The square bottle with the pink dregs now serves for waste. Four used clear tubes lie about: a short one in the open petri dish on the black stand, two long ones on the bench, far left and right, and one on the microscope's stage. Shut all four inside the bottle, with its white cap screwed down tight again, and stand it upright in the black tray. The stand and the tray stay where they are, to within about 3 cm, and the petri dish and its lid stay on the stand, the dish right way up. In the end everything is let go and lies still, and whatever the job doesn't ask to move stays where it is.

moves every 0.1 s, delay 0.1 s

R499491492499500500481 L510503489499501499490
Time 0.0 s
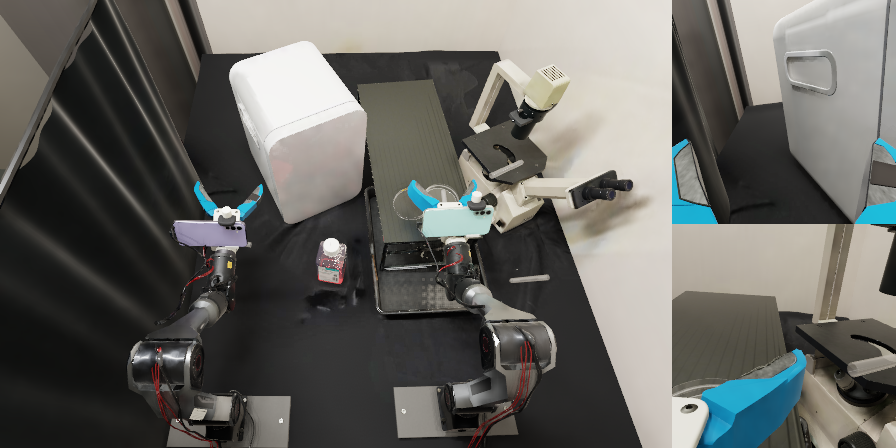C559 R563705410505502600600500495141 L429703403498498600599514503142

R497481484498499500481 L521506479499502497490
R497477481498499500491 L524506476499503497495
R496481485497499501465 L523503472499503497491
R495490490496499501465 L522500469500503497491
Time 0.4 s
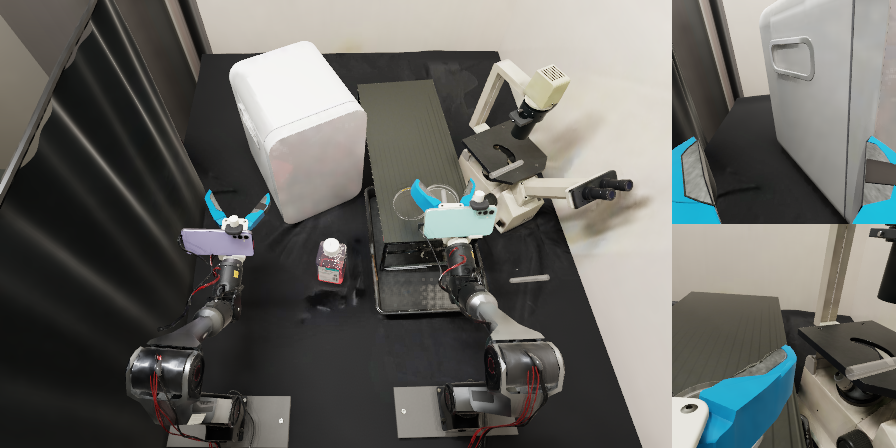C559 R562700406504504600600500496115 L435707397501502600599511499130

R496496494495499501480 L520499471501502498500
R493494493493498501469 L520503471500502498500
R490490491492497501471 L520504469500503498500
R489490491492497501486 L517502471500503498500
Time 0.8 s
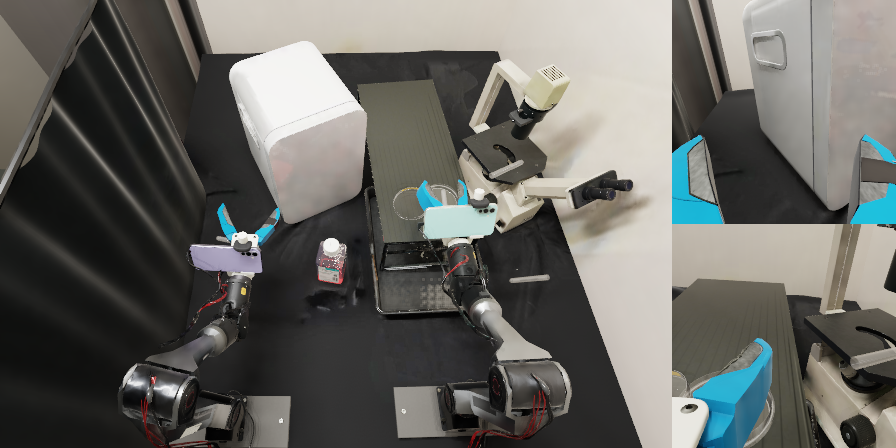C559 R560701403502513599600501498068 L443710387505505600600508495124

R486490487490496501500 L517503470500503497500
R482491483487495501500 L519504469499504497500
R483491482488495501500 L516504472500503497500
R480492478487494501500 L517507472499504497500
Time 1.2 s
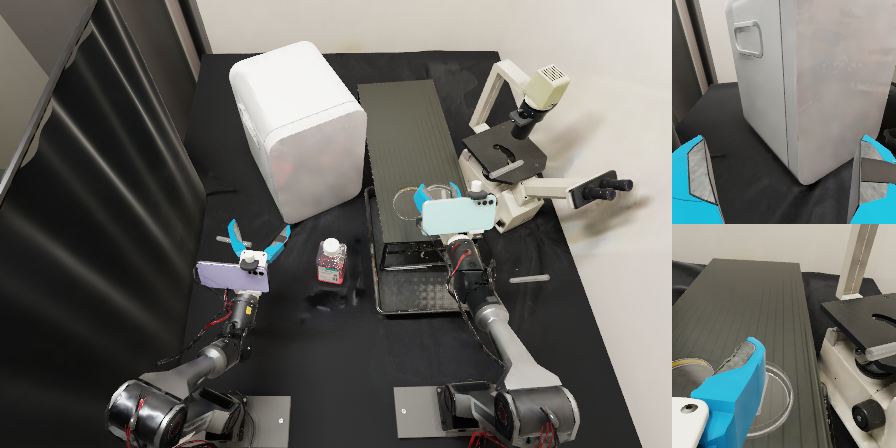C559 R556700399497526596600502502060 L451713377511507599599504489124

R478493475485493502500 L518509470498505497500
R480493476487494502500 L516507473498504498500
R478494473486494502500 L517510474497505498500
R477495470486493502500 L519513474496505498500
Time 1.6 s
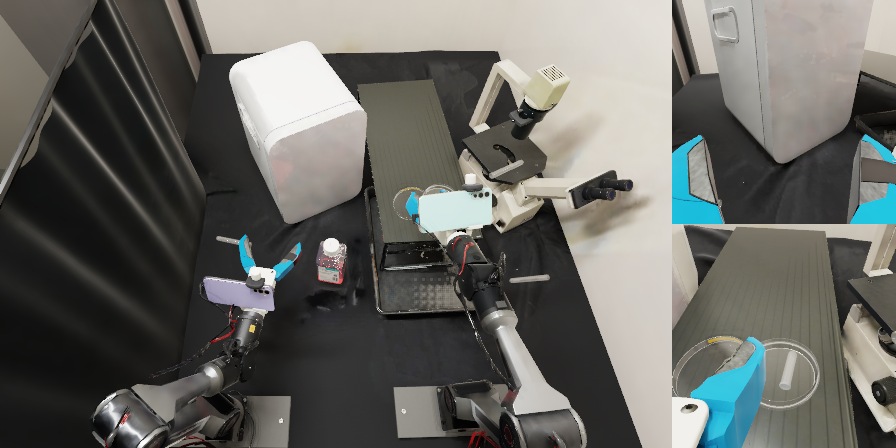C559 R549700391490542590600504509060 L458717368517510598598501483124

R479496472487494502500 L518513477496505498500
R478497470487493502500 L520514478495505499500
R475499468486493503500 L523514479494505499500
R477499470487494503500 L521512482495504499500
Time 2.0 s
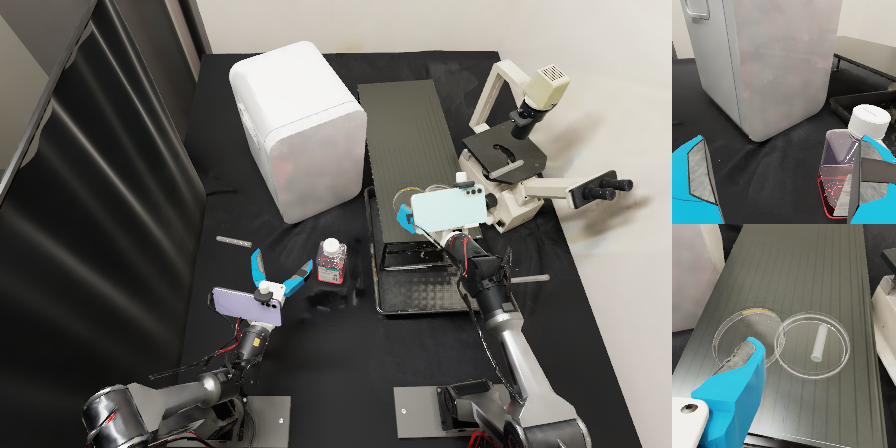C559 R542700382483556581599507516060 L466722359525517595597498475124

R476500468486494503500 L522513484494503499500
R475501467485493504500 L526513486493502500500
R477502470486494504500 L526512488493502501500
R475506469485493503500 L529515492492499503500
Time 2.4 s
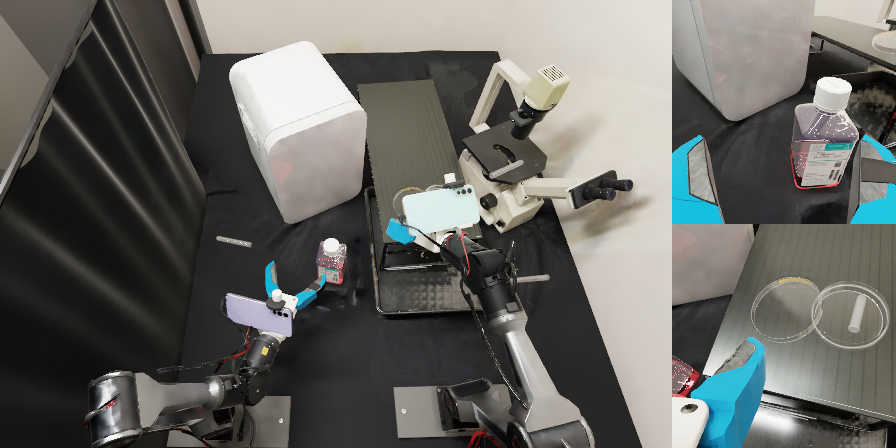C559 R534701372476567570597513521060 L475728353530524592595495471124

R475508470485493503500 L529518494492497504500
R477508471485494503500 L528518495492497504500
R484505480489497503500 L518511497495497502500
R486504483491497502500 L512511501497496502500
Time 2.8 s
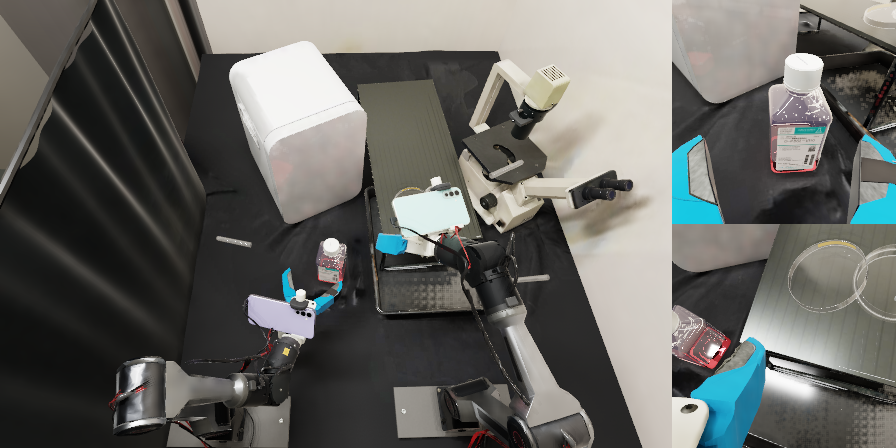C559 R527703363470576557595518526060 L484733351527533590596496473124

R487503485492497502500 L509512504497495503500
R487503485492497502500 L509510506498495502500
R489502486493498502500 L507507506498496502500
R491502488494498502500 L505506505499496502500
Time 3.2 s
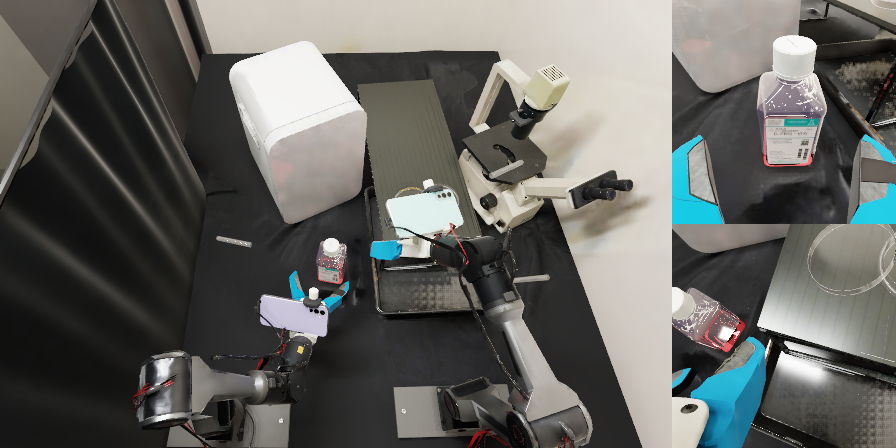C559 R523704358467580550594521527060 L487737352522538590597498477124

R492501489495498501500 L505505504499496501500
R492501490495498501500 L503505504499496501500
R492501490495499501500 L503504505499497501500
R492501490495499502500 L503503505499497502500
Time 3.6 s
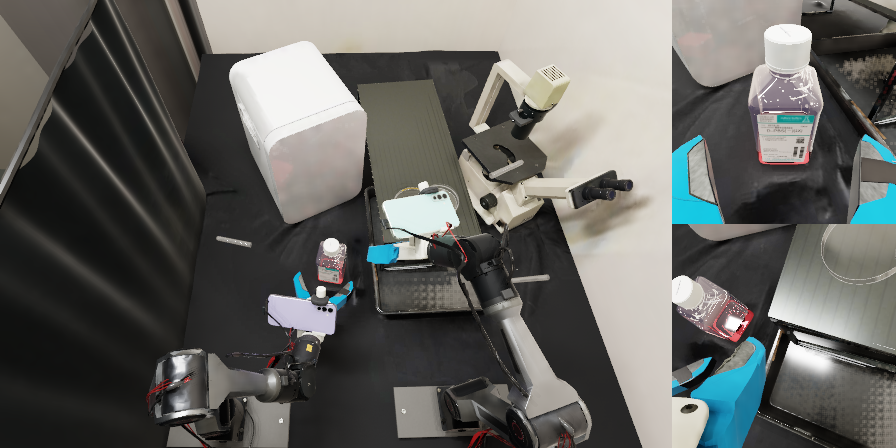C559 R521705355466582545593523529060 L489740352518540590598498481124

R494500492496499502500 L502502504
R496499495497499501500 L501501503
R497499497
R497499498
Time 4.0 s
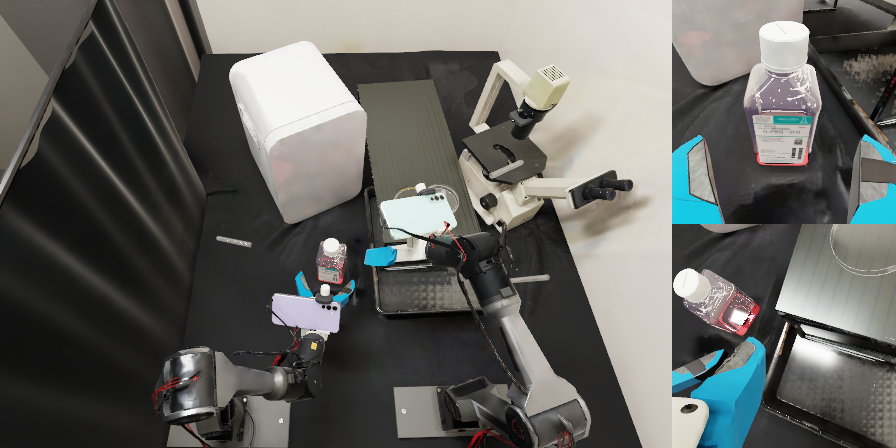C559 R520705354465583543593525529060 L490740353516540590598500482124

R498499498
R498499498
R498499498
R499499498
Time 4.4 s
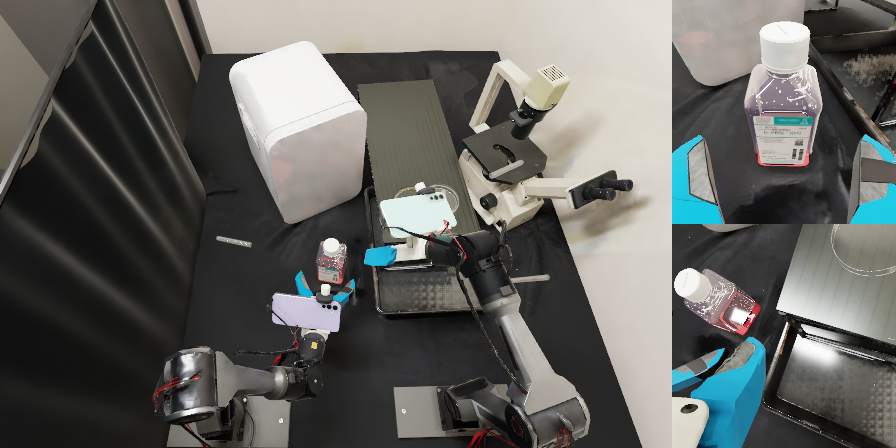C559 R520705354465583542593525529060 L490740353516540590598500483124

hold
hold
hold
hold
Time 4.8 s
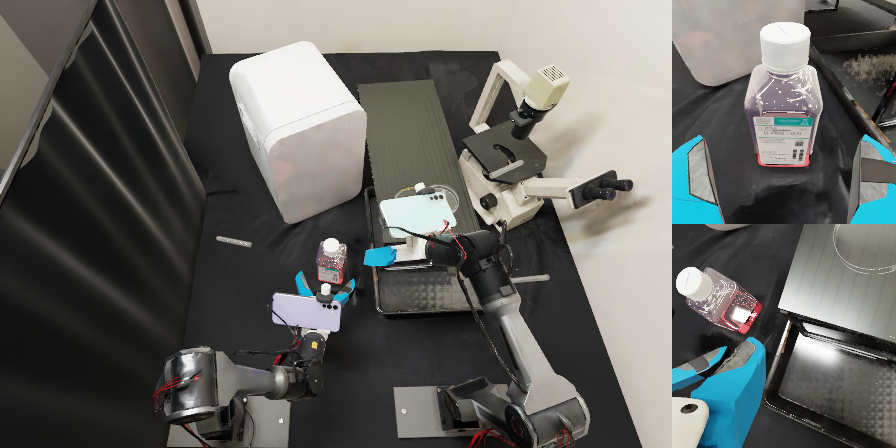C559 R520705353464583542592525529060 L490740354516540590599500483124

L501502509501501500491
L503504519502502499491
L506509524502504499491
L509512524501506499495
L508518521499506499492
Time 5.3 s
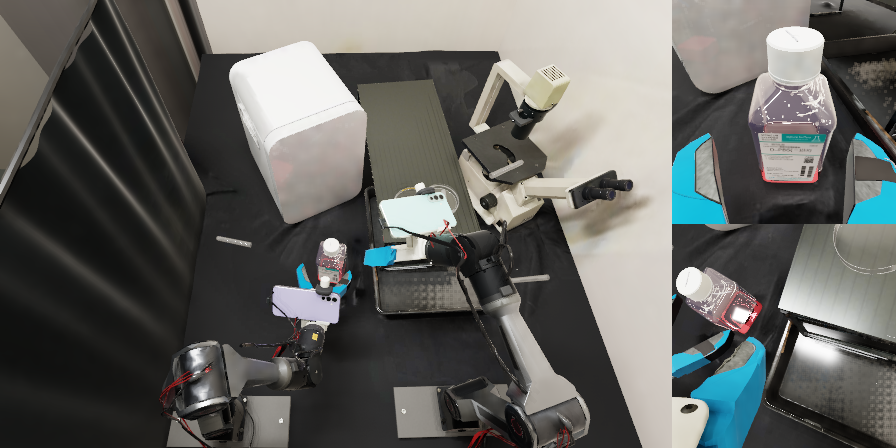C559 R520705353464583542592525529060 L489742360516539591598501483112

L505521518498506500494
L504516510498505500486
L503510502498504500489
L502506497499503500495
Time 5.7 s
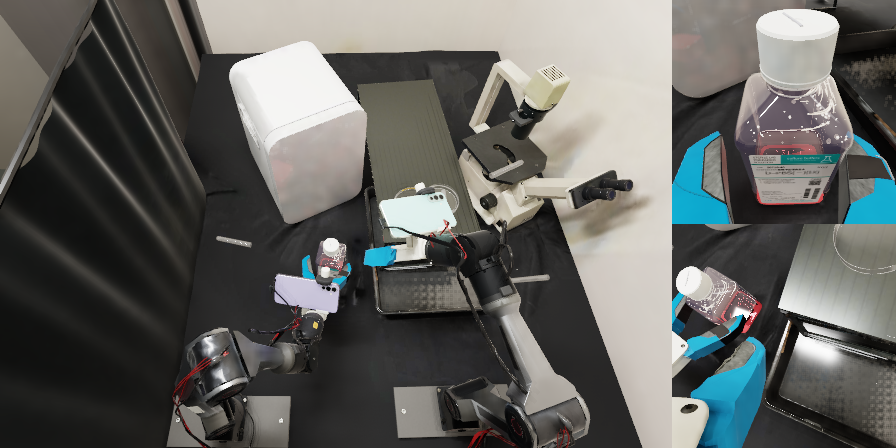C559 R520705353464583542592525529060 L491746367520539590598500478098

L499506496
L499505496
L499504497
L499502498499500500460
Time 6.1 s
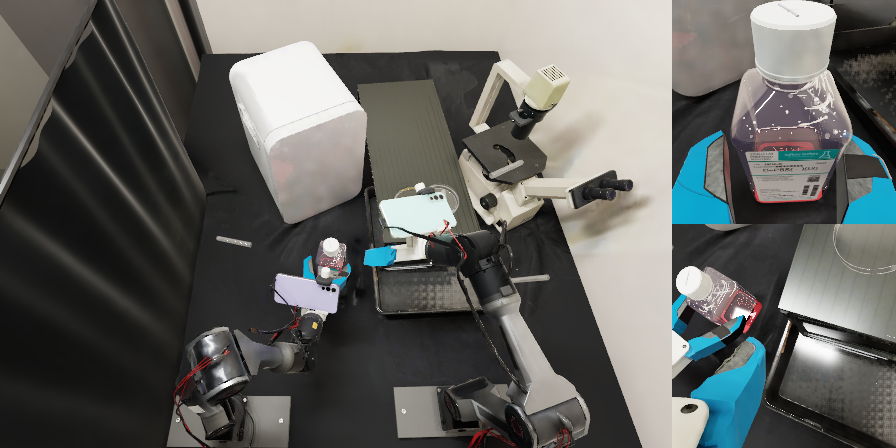C559 R520705353464583542592525529060 L491747366521540589597500477095

L500501499499500500460
L499501499499500500460
L499501499499500500460
L499502499499500500460
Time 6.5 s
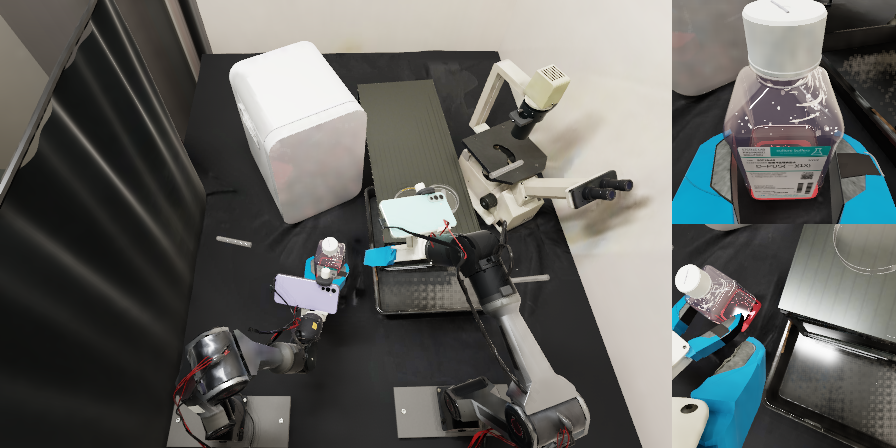C559 R520705353464583542592525529060 L491747366521540589597500476082

R492501502 L497490501502503503490
R485501503 L495478502504506506490
R480502505 L493474504507510510490
R480501508500501500500 L494471507511513513490
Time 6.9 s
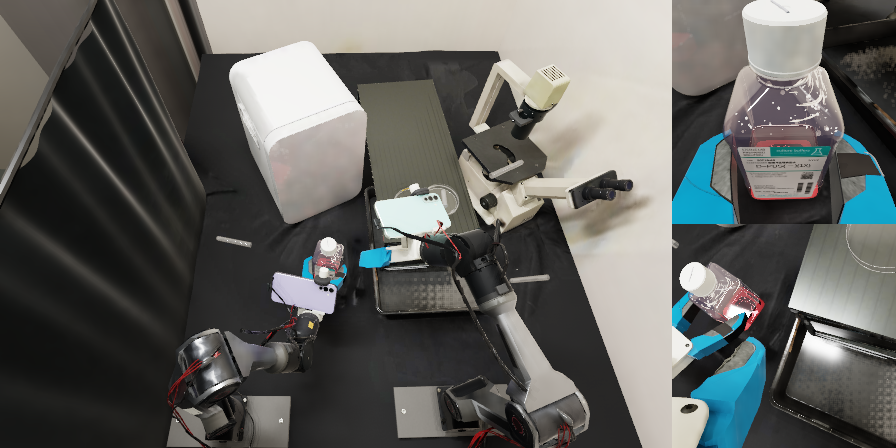C559 R516706352463584540592526529060 L489747366523542588596504473082

R480500510 L497469509515515514490
R480500510 L500467510516517514490
R480500510 L503466509517517514490
R479499510 L505465509517517514490
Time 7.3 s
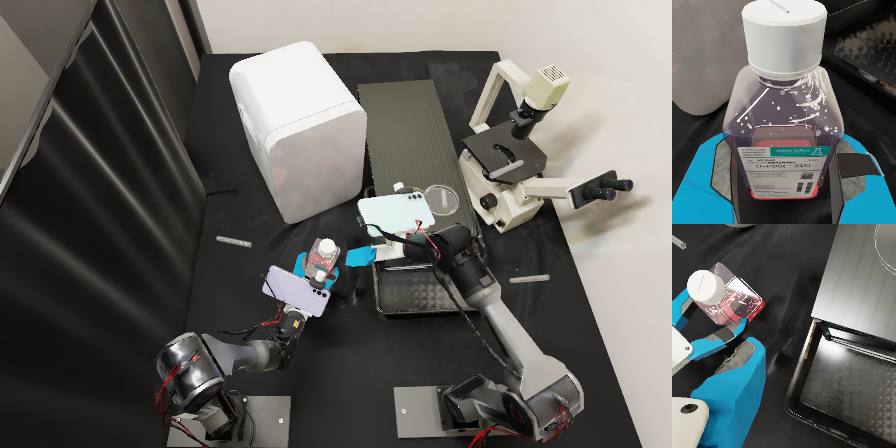C559 R508707353463585539592527529060 L484745366530541586589521459082

R481499510 L507467509517516512490
R483499510 L507468508516515510490
R487499509 L508469507515513508490
R492498508 L509468508513509504490
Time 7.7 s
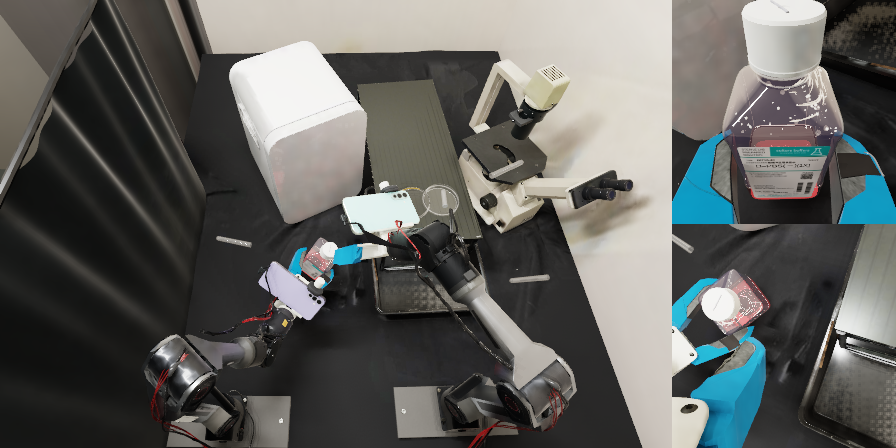C559 R502707354464585539592527528060 L483744367538540583576538447082

R493498508 L510467508513507502490
R493498508503500500500 L508467509513507502490
R492498508503500500500 L507468509513507503490
R492498508503500500500 L507467509513508503490
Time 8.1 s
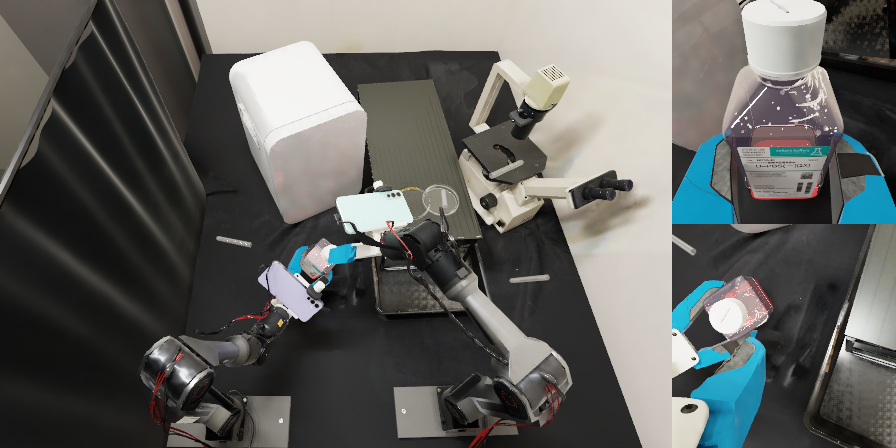C559 R499707355464585539592527528060 L483743367542539582569544443082

R492498508503500500500 L508466509513508503490
R494497507503500500500 L508468508512506501490
R497497507 L508470507511504500490
R499497506 L508471507510503498490
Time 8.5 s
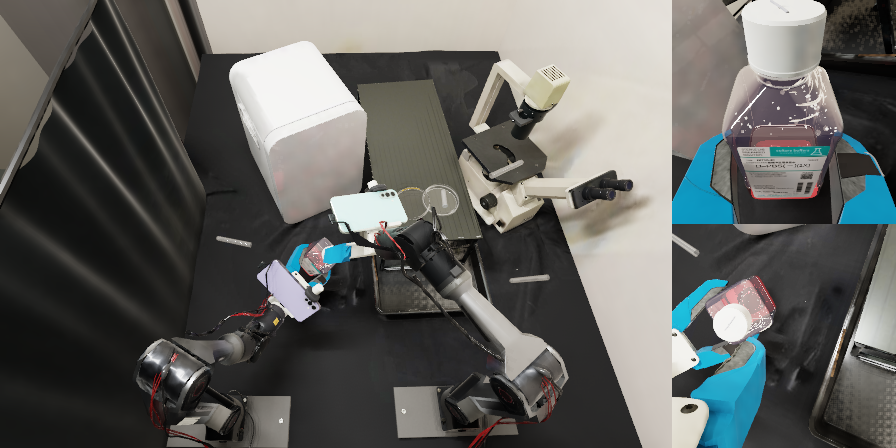C559 R497708355464585539592526529060 L483742367546538580563550441082

R500497506 L507471508509502497490
R500497506 L508470509509502497490
R500498506 L508470509509501497490
R500498505 L507472509509501497490
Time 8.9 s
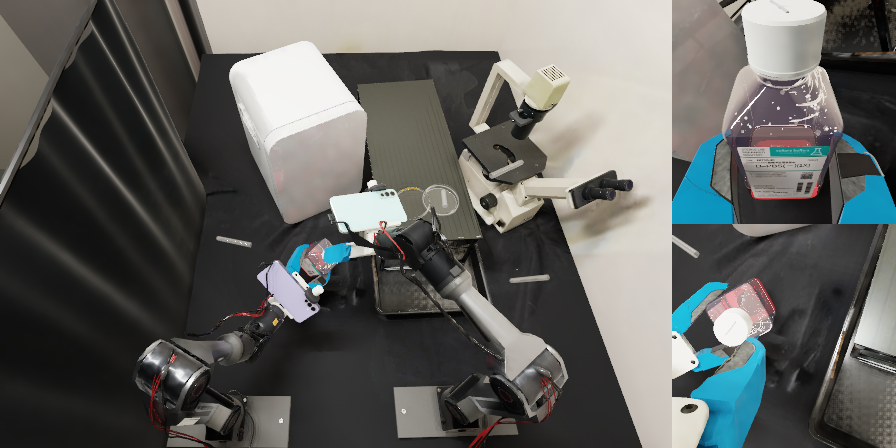C559 R497707356464584540592526529060 L483741367546538580562551440082

R500499503 L506477508507501497490
L504484506505500498490
L503492503
L501498501
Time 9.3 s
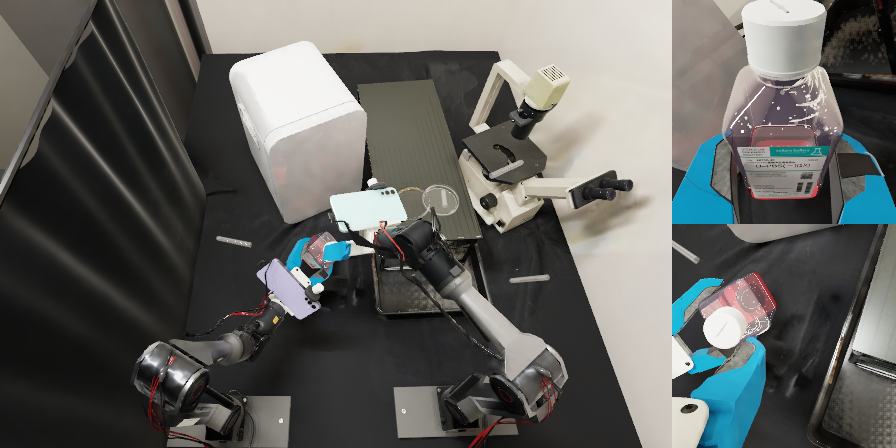C559 R496707357464584541592526529060 L485735369548531582563554444082

hold
hold
hold
hold
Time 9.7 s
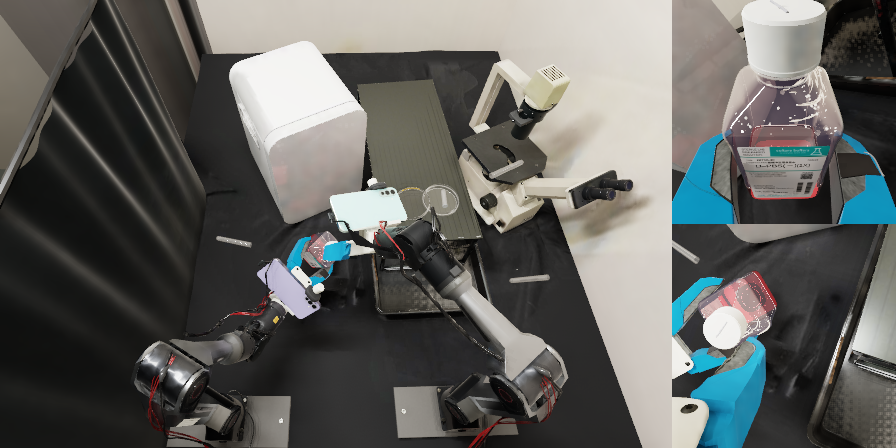C559 R496707357464584541592526529060 L485735370548530582563554444082

R495508504
R491516509
R489522512
R489524512
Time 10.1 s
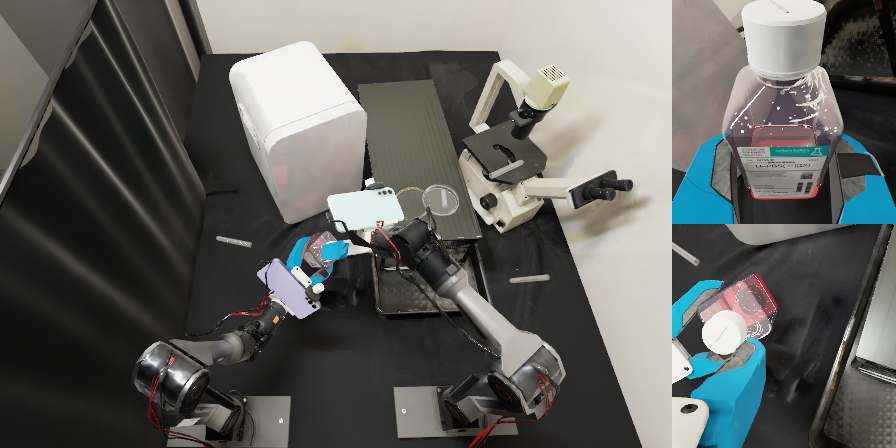C559 R495709359463583541592526529060 L485735370548530583563554444082

R490522510500500500495
R490520509501500500495
R494513506501500500489
R497507503500501500491
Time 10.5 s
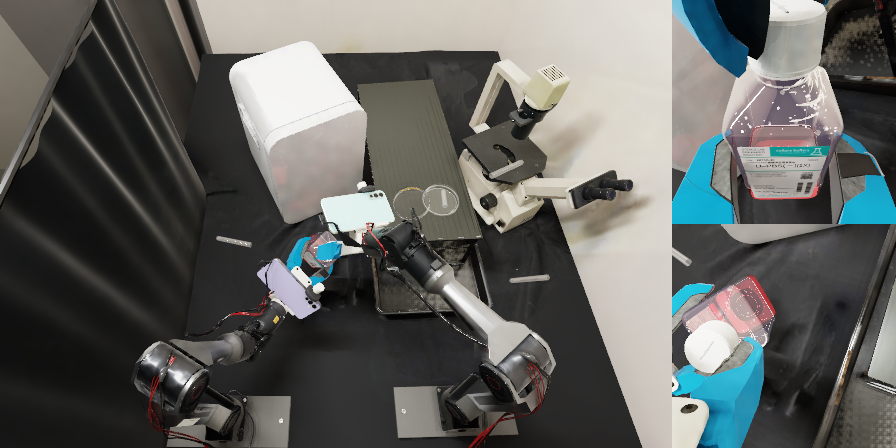C559 R491717362464584541592525529054 L485735370548530583563554444082

R500502501
hold
hold
hold
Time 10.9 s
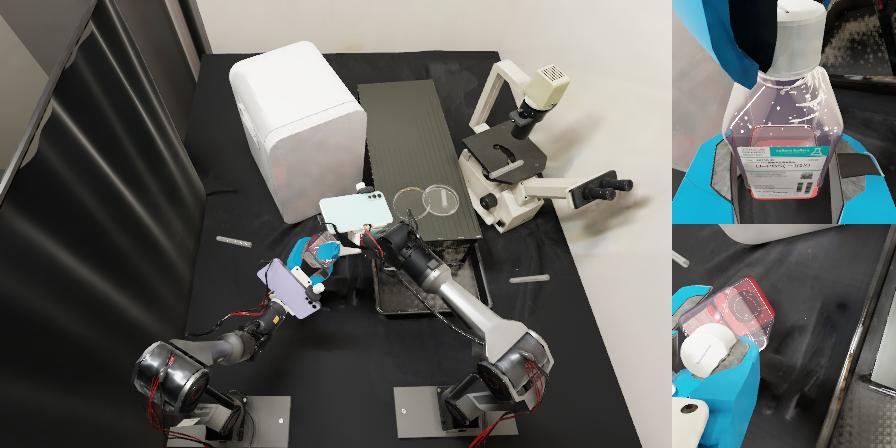C559 R491718363464583542592525529048 L485735370548531582563554444082

R500500500500500500460
R500500500500500500460
R500500500500500500461
R500500500500500500461
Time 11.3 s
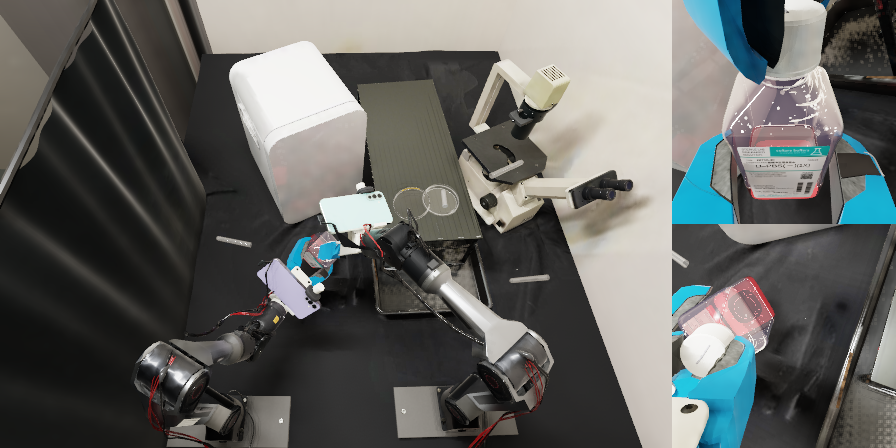C559 R491718363464583542592525529039 L485735370548531582563554444082

R500500500500500500461
R500501500508482491490
R500500500516465482490
R500500500523452475490
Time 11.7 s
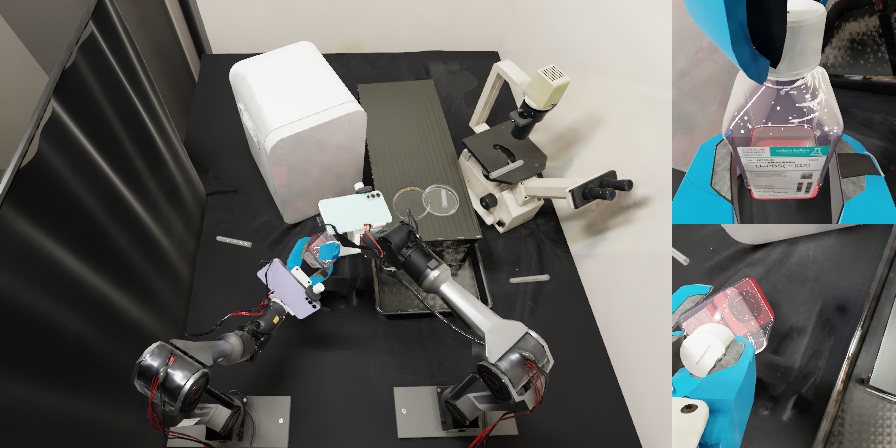C559 R491718363464583542591521537039 L484735370547531583563554444082

R500500499526446472490
R501500500526445472490
R502500500526446472490
R501500499525447472490
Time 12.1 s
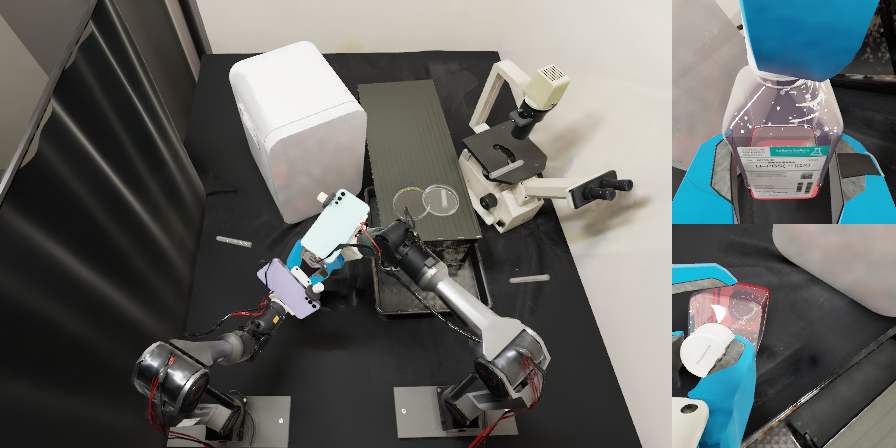C559 R491719361463583542554482582039 L484735370547531583563554444082

R502500500525447472490
R501499500517464481490
R502499502510481489490
R506490498504494496490
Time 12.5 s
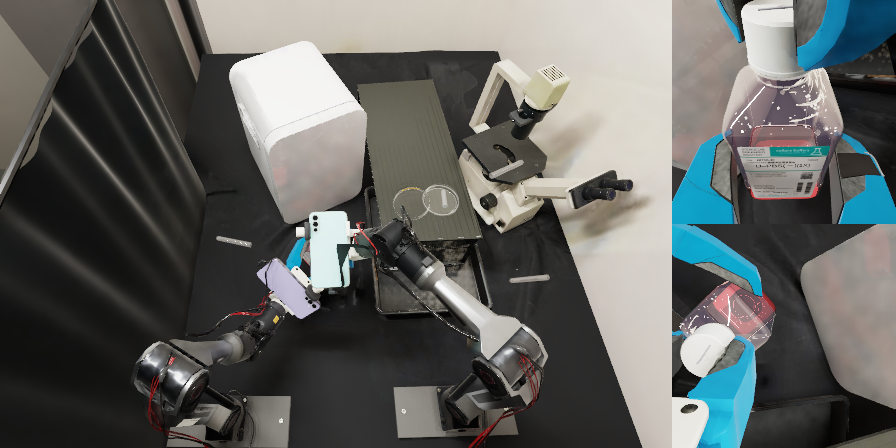C559 R492720360462582542501456590039 L484735370547531583563554444082

R510482495502497498490
R513476491502498498490
R515472487
R511478490
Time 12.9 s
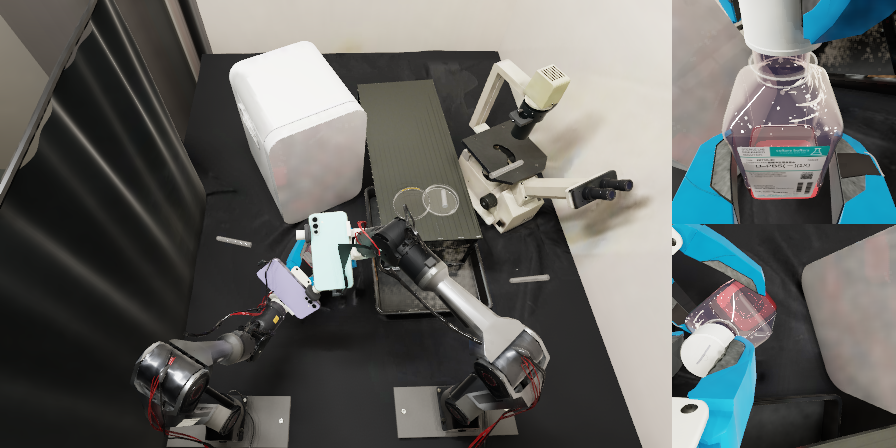C559 R494716359462583541498454589039 L484735370547531583563554444082

R508486495
R505492498
R504494498
R504494498
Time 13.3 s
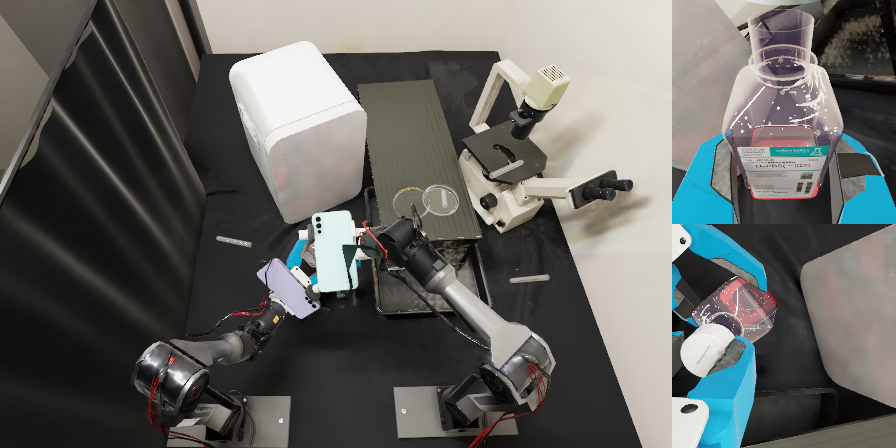C559 R496713357462583542497454589039 L484735370547531583563554444082

R503494498
R503494499
R502496500
R501498500
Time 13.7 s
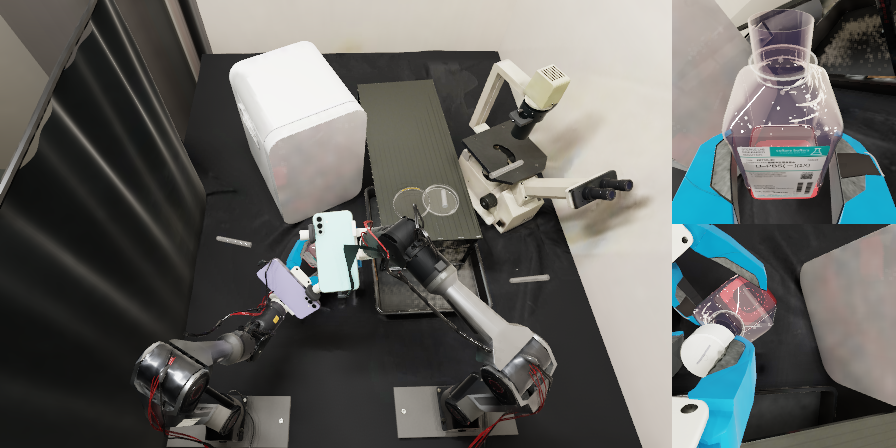C559 R496712357462583542497454588039 L484735370547531583563554444082

hold
hold
hold
R510505490500496496490 L501503499497500497490
R520509479500493493490 L502505498495500494490
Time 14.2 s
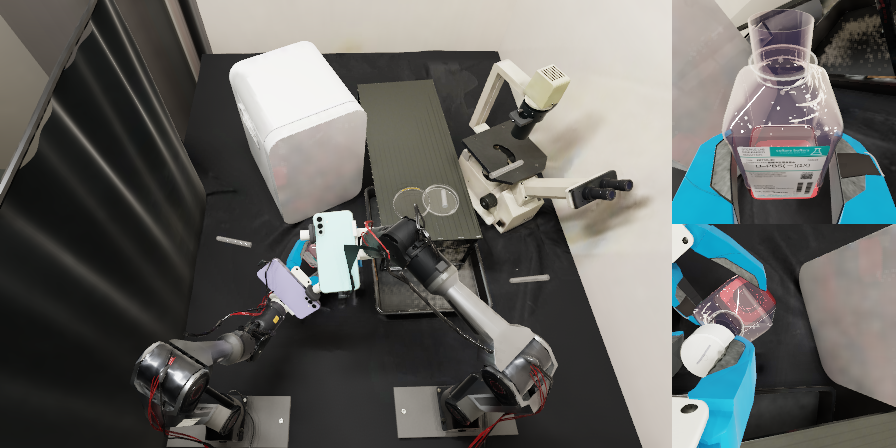C559 R496711357462582542496453588039 L485735370547531583563554444082

R525513473500491490490 L502506498493499493490
R525520469499490489490 L501507499492498492490
R522525468498489489490 L500509499491498492490
R519526469497489490490 L499508499491498492490
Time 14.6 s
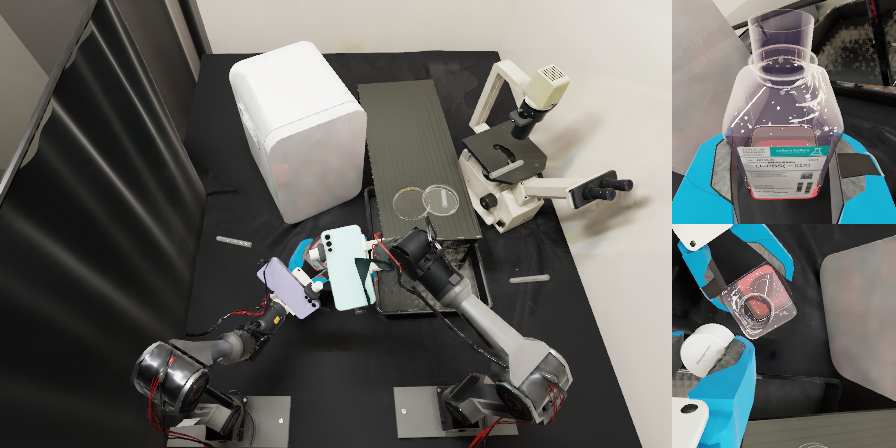C559 R504714349466585540484453587039 L486736368550532581566546441082

R517528468496489490490 L499508499491498492490
R516530468495489490490 L500508499491498492490
R514530469495489490490 L499507500491498493490
R514532469494489490490 L499507500491498493490
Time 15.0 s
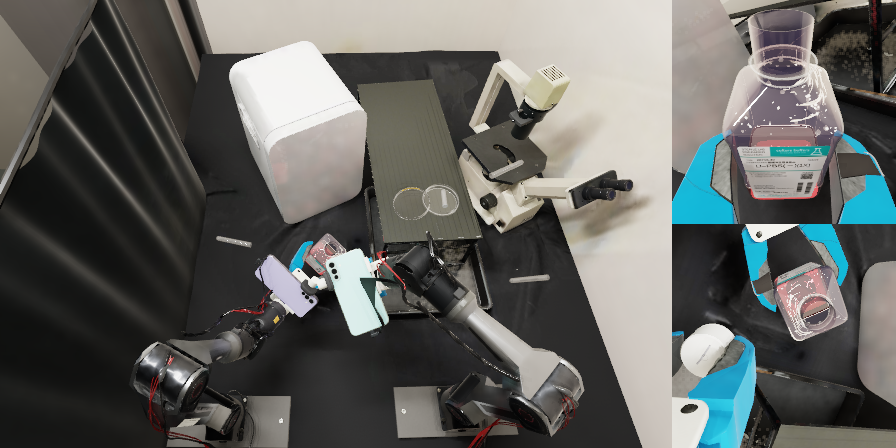C559 R510722338471590532468459585039 L487738368552534578571534438082

R515533469493489490490 L499508500491498493490
R514532471493490490490 L499508499491497493490
R514533471493490490490 L500509499491497492490
R515535471492490490490 L500511499490497492490
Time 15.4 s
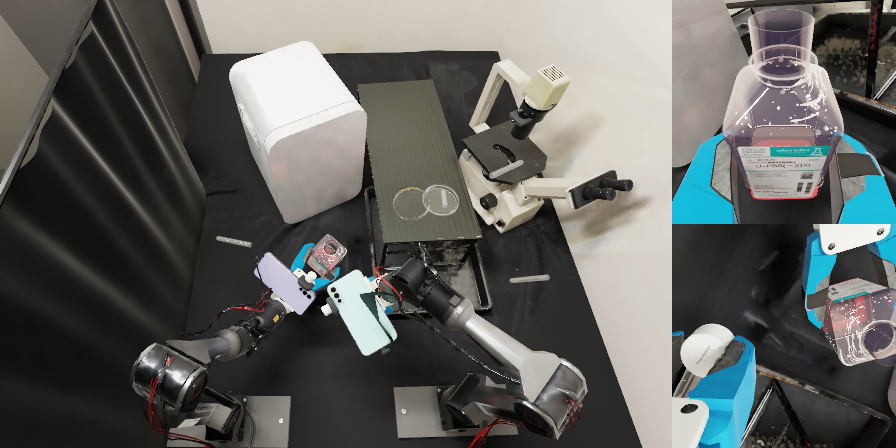C559 R515731329477594523454468583039 L488739367554536576574524437082

R515535473492491490490 L499511499490497493490
R515537476491492489490 L500514498490498493490
R515541477490492488490 L500517497489498493490
R514540480490493488490 L499517498490498494490
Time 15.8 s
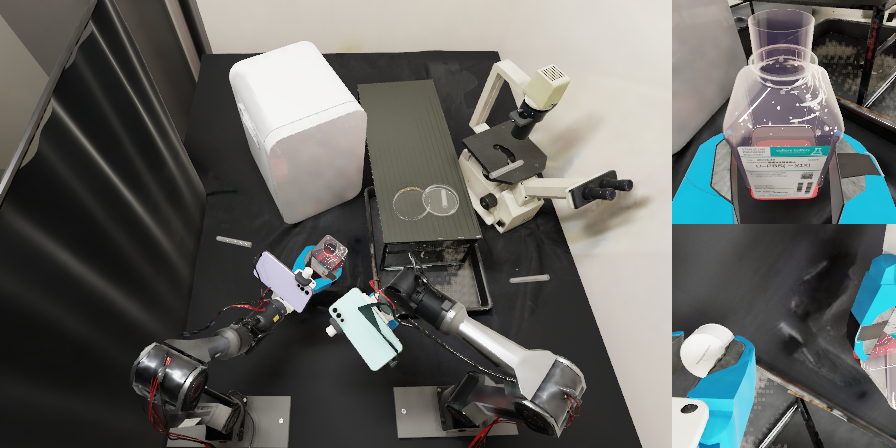C559 R519740322485598514443479579039 L490741366556537574576512436082

R512540485492495489490 L499515499492498495490
R508537490493497492490 L499513500494497496490
R506534494494498493490 L499512500495497496490
R505529496495498494490 L498511501495498497490
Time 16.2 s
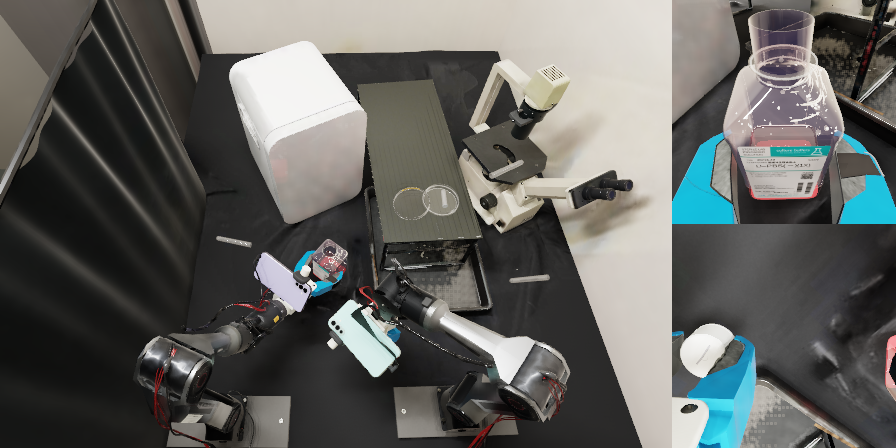C559 R523751317494600505437493577039 L491744365557540572577504436082

R504525496497499496490 L497510501496497498490
R503522497498500498490 L496511500496498499490
R503519497 L496510501497498499490
R502517497 L495509502498498499490
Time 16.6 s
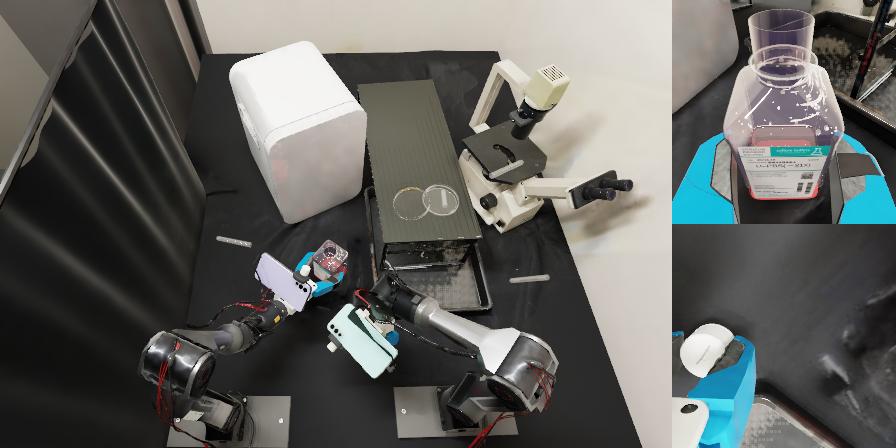C559 R524757316497600503436496576039 L491746365558540571577501437082

R502517497 L496509501
R503517496 L495509500498498500490
R503516496 L494510500498498500490
R503514496 L494510500498498501490
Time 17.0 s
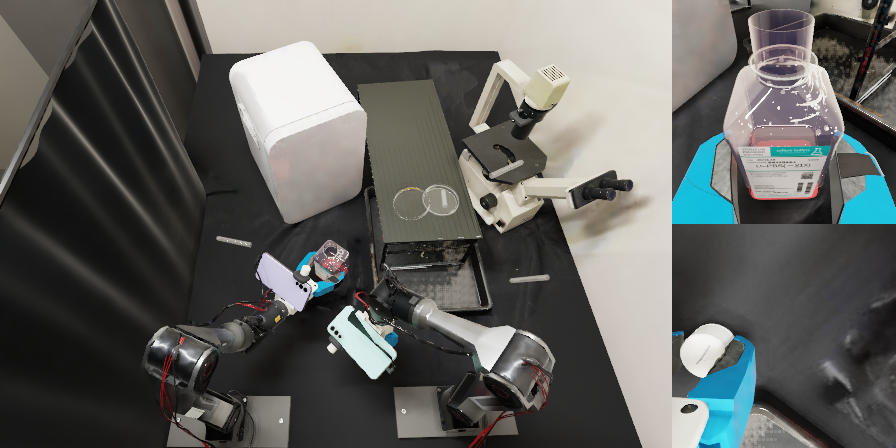C559 R524760316497600503436496576039 L492746365559539571577500436082

R503511496 L493510499497498501490
R503509496 L493510499497497501490
R503508496 L492510499497497501490
R503507496498500498490 L493509499497498501490
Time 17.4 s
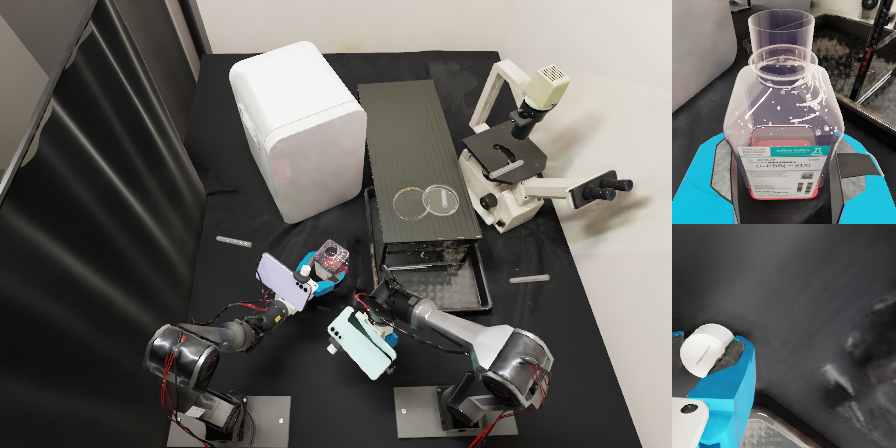C559 R524762317497600503436495576039 L491746365558539571578500437082

R503507496498500498490 L495508498
R503506497 L498506498
R502504498 L499505498
L499504498
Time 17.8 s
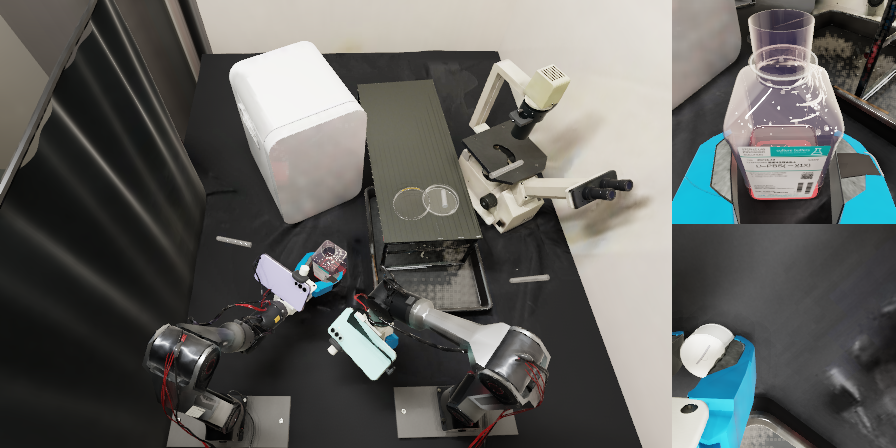C559 R524763316498600502436498576039 L490747365557540572578500438082

L499504499
L499504499
L499504499
L499503499
L499503499
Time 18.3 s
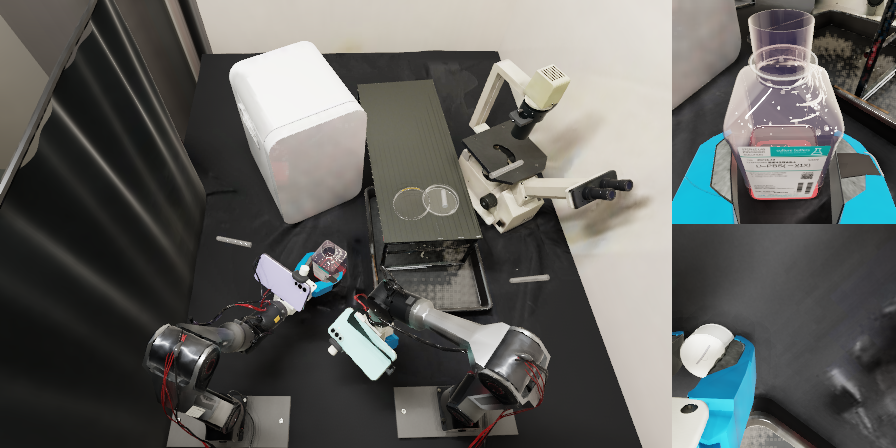C559 R524763316498600502435498576039 L490747365557540572578500438082

L499503499
L500503499
L500503499
L499503499
L500502499
L500502499
L500502499
L500502499
L500502499
L499502500
R500500500500500500519 L499502500500499500530
R500500500500500500519 L499502500500499500530
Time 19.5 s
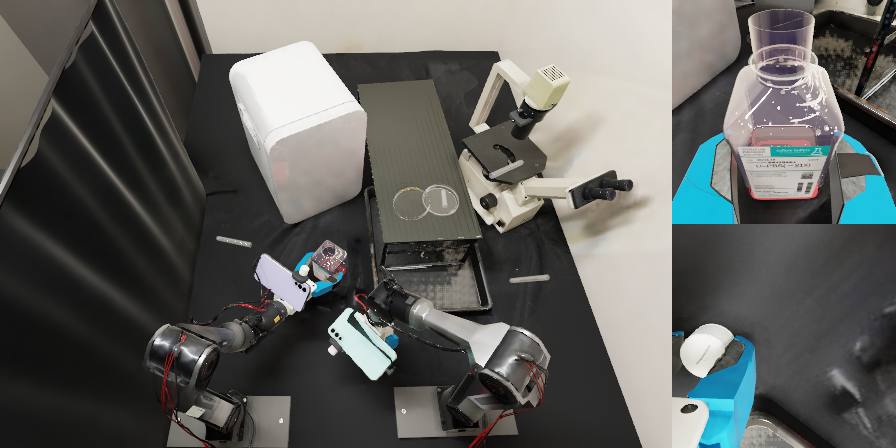C559 R524763316498600502435498576040 L490748365557540572578500438084

R500500500500500500515 L499501500500500500523
R499498500 L501498499
R499497501 L502498499
R499497501 L502498499
